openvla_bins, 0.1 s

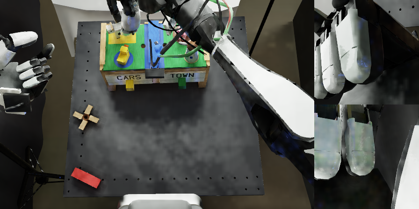R -81 -182 799, -56 62 55, 46 78 -42, 20, tips 39 95 67, 41 49 72, 22 74 4, 36 74 -10, 49 73 -28. L -243 -129 726, 50 -87 3, 38 25 89, 36, tips 24 -101 84, 23 -39 86, 23 -73 23, 39 -70 12, 57 -68 2. Camera 839, -5 -35 -94

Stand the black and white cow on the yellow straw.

128 128 129 128 128 128 0 128 128 128 128 128 128 128 128 128 128 128 128 128 128 128 128 128 128 128 128 128 109 128 128 128 128 128 128 128 128 128 128 128 128 128 128 128
